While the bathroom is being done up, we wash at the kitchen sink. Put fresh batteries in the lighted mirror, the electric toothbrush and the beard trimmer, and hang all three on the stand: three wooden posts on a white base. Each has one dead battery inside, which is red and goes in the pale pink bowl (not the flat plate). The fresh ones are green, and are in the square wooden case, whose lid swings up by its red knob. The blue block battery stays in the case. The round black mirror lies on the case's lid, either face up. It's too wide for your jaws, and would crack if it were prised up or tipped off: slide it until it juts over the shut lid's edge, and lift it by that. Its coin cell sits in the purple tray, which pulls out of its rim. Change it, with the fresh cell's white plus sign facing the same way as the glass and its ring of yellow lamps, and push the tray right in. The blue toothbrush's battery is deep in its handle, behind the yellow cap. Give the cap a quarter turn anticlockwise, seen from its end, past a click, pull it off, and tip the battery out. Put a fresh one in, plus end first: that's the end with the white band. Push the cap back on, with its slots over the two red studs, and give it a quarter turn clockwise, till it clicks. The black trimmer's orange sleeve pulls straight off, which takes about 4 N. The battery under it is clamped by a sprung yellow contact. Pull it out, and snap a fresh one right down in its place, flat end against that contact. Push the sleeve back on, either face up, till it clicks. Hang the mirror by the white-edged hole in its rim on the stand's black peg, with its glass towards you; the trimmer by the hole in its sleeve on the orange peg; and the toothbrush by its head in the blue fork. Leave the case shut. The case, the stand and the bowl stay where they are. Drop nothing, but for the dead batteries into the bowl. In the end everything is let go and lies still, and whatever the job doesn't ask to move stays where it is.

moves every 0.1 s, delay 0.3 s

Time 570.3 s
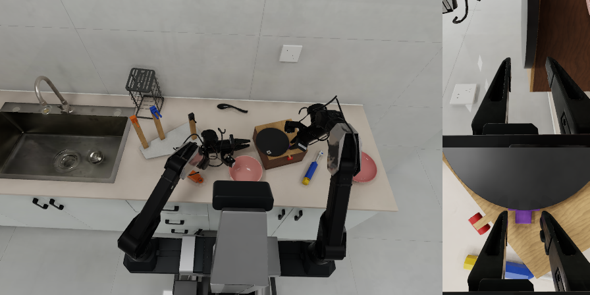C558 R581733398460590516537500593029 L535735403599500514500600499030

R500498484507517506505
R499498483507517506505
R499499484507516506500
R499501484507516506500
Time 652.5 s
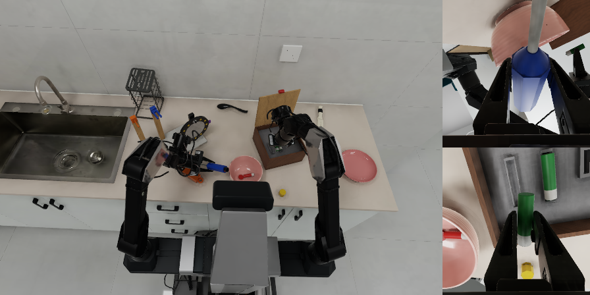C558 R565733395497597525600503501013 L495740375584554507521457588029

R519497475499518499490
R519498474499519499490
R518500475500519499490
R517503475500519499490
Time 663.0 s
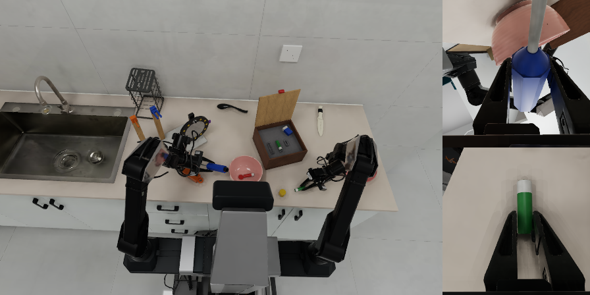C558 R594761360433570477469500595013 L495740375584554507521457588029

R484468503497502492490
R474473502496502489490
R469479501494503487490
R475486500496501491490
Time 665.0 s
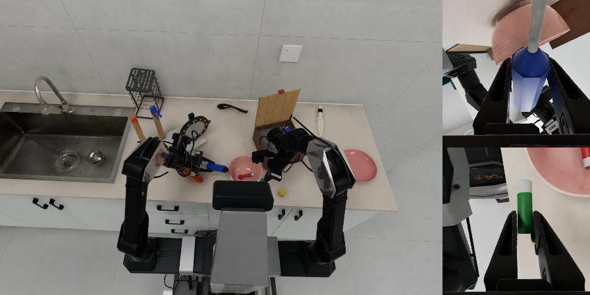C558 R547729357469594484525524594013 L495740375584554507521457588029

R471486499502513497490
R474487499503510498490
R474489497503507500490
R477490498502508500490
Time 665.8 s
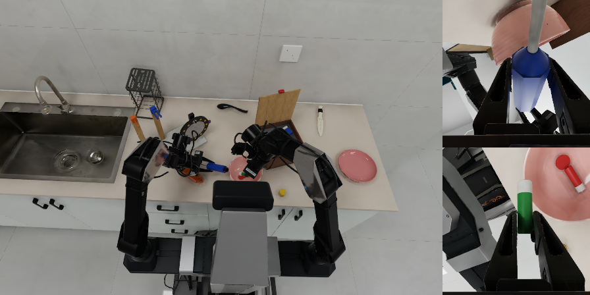C558 R527721357471596499553517583013 L495740375584554507521457588029

R491502502500501500490
R492502502500502500490
R493501502
R495500502
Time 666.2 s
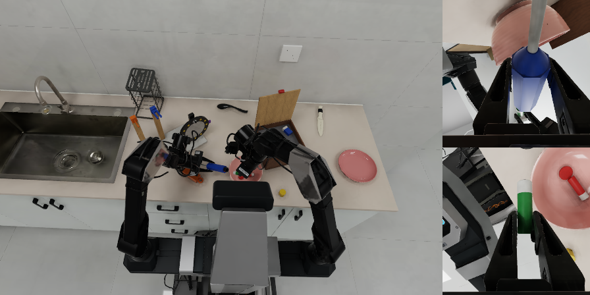C558 R522721357472596500556516581013 L495740375584554507521457588029

R496502503
R496503503
R496503503
R498501501
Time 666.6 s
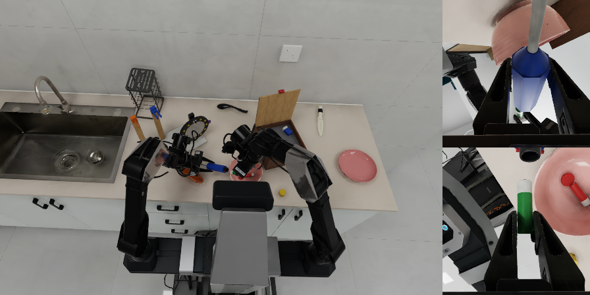C558 R520721358471596501557516581013 L495740375584554507521457588029

hold
hold
hold
hold
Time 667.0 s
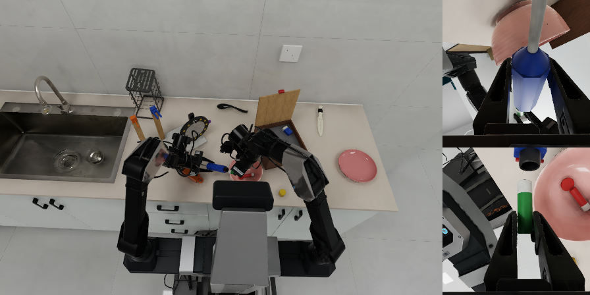C558 R518722359471596501557516581013 L495740375584554507521457588029

hold
hold
R501500501
R501500502
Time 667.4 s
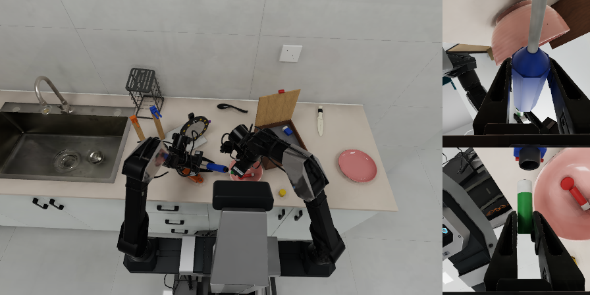C558 R519722359472596501557516581013 L495740375584554507521457588029

R500501504500501500490
R499502506
R499502505
R499502503
R500501502
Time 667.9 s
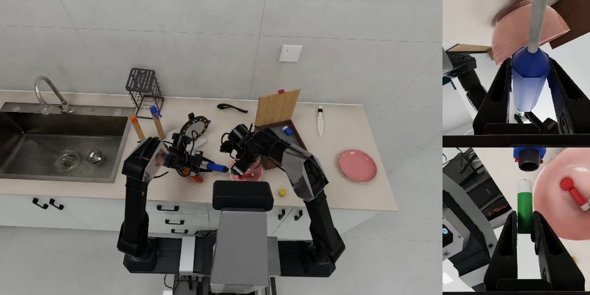C558 R518722359472596501557516581013 L495740375584554507521457588029

hold
hold
hold
hold
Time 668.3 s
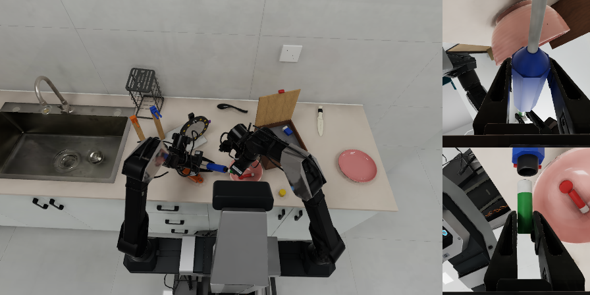C558 R518722360472596501557516581013 L495740375584554507521457588029

R500500501
R500500502
R500500502
R499501502
R498501502
R496503502
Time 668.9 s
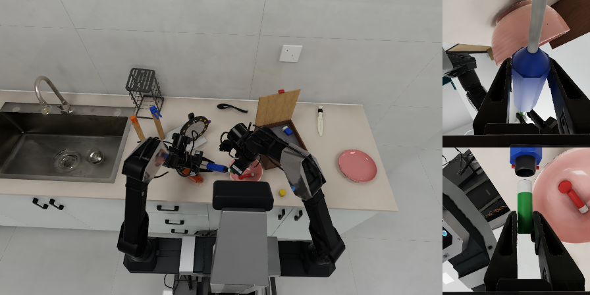C558 R518722361472596501557516580013 L495740375584554507521457588029

R494504501
R492505503
R492505504
R493505503
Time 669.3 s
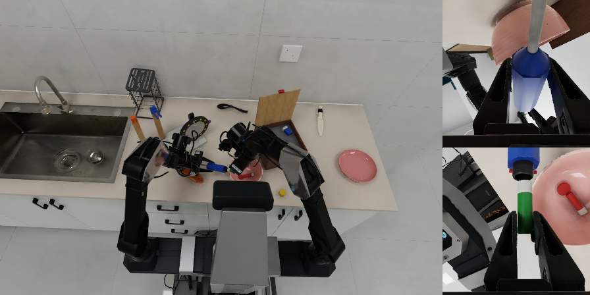C558 R517723362472596501557516580013 L495740375584554507521457588029

R493505503
R491505503 L502498498
R490506504 L502498498
R490506503 L502497498
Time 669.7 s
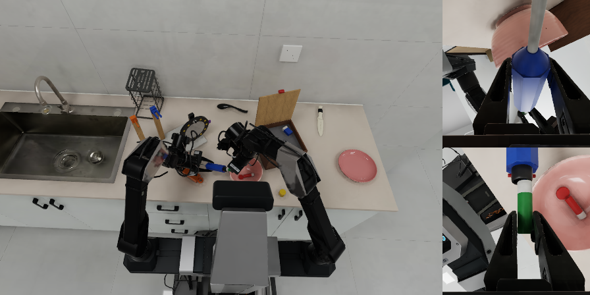C558 R516724363473596500558516580013 L494741376583555508520458588029

R490505504 L503497497
R490505505 L504496498
R490505505 L504496498
R490505504502499502490 L503496498
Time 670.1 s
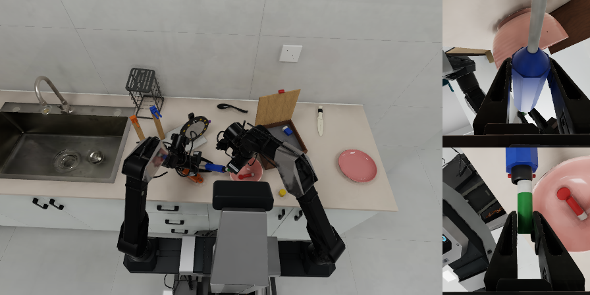C558 R515725363474596500558516580013 L494742375583555508519459589029

R490505504502499502490 L504496498
R490505504502499502490 L504496498
R490505504502499502490 L503496498
R490505504502499502490 L504496498
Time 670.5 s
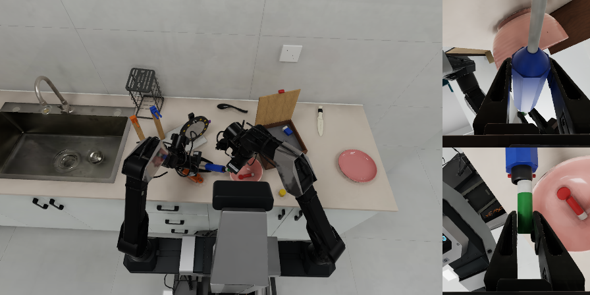C558 R515725363474597500558516580013 L493742375583556508519459589029

R490505504502499502490 L504496498
R490505504502499502490 L504496498
R490504504502499502490 L504496498
R490504505502499502490 L504496499
R490505505502499502490 L504496499
R490504505502499503490 L504496499
R491504504502499503490 L504496499
R492503504502500503490 L504496499
R493501505503500503490 L504496498
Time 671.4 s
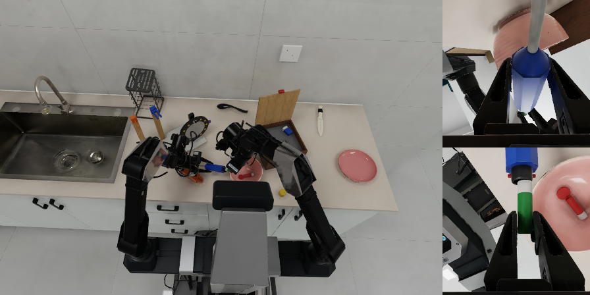C558 R515725363475597499558516580013 L493742375583556508519459589029

R496498504503500503490 L504495499
R498497502502500503490 L503496499
R500495501502500503490 L502497499
R502494500502500502490
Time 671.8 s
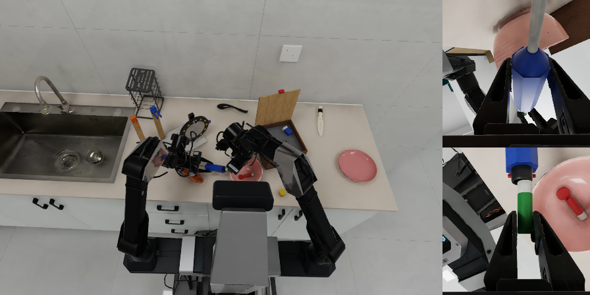C558 R515725363474597500558516580013 L494742375583555507519459589029

R502494499
R502494498 L497502502
R502496499 L496504503
R502497499 L496504503
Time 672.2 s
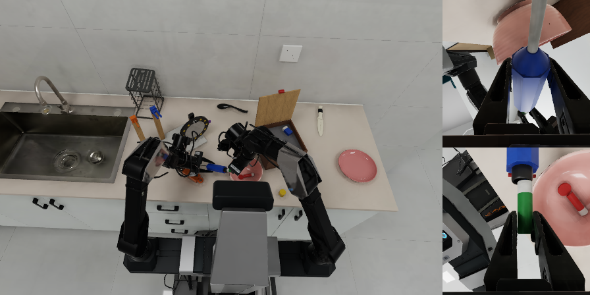C558 R517723361473596501558516580013 L496740374585553506521458588029

R502497499 L496504503
R500498499 L496504503
R499500500 L497503502
R497501500 L498503501
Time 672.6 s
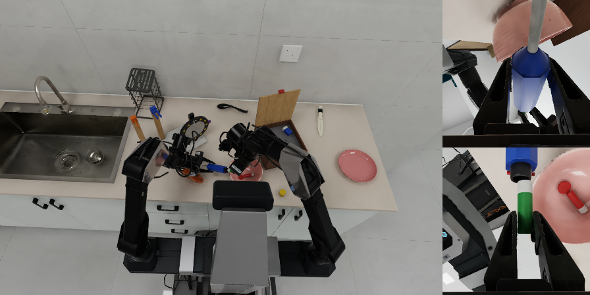C558 R517722361472596501558516580013 L496740374585553506521457588029

R495502500 L498502501
R494503501
R492505503
R491505505
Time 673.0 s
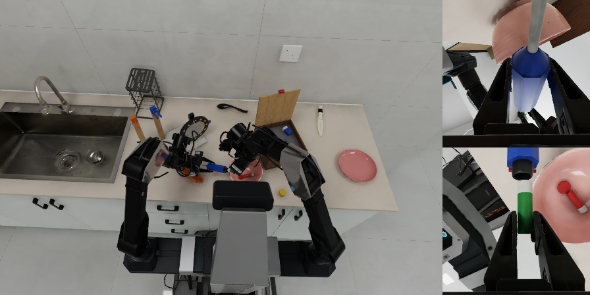C558 R517723361472596501558516580013 L495740375584553506521457588029

R493504503
R492504502
R491504502 L502499498
R490505503 L502498498
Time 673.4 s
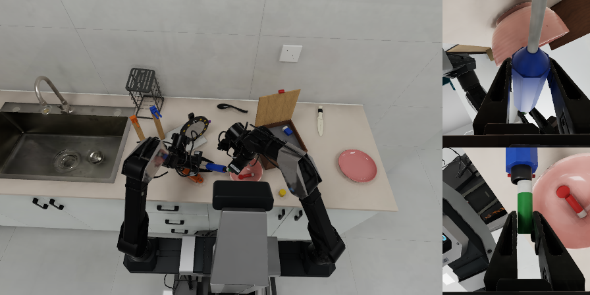C558 R516724363472596501558516580013 L494741375584554507520458589029

R490505503 L503498498
R489505503 L503497497
R488505503 L503497497
R489504503 L503497498
